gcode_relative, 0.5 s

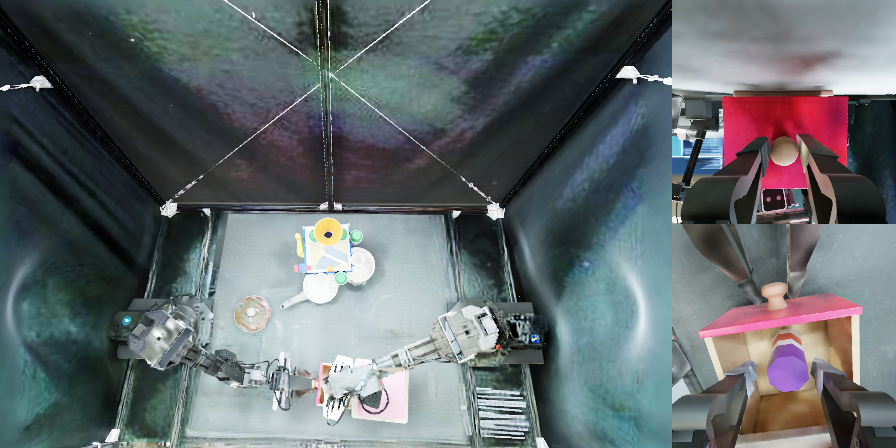R -165 -27 87, 0 1 -100, 97 -24 -1, 46. L -157 39 53, -7 -95 -32, 100 -7 0, 21. Camera -188 -37 1241, 41 1 -91, 1 -100 -1

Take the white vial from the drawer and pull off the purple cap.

T1 G91 G1 X-0.5 Y-0.2 Z-0.4 A-0.1 B-0.1 C-0.1 S47.1
T2 G91 G1 X0.0 Y0.0 Z0.0 A0.0 B0.0 C0.0 S12.4
